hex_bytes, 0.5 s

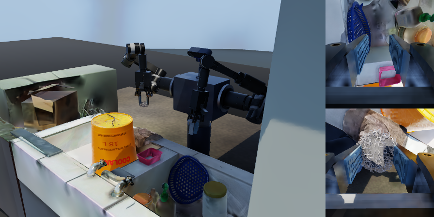R -119 606 1757, 1 100 0, -96 1 27, 41. L 154 608 1336, -16 97 -18, -65 -24 -72, 29. Base. Camera 818, 0 34 94, 100 0 0

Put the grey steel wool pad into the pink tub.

9B577A83E8538606A1FFF800800800800800800A158008007FD
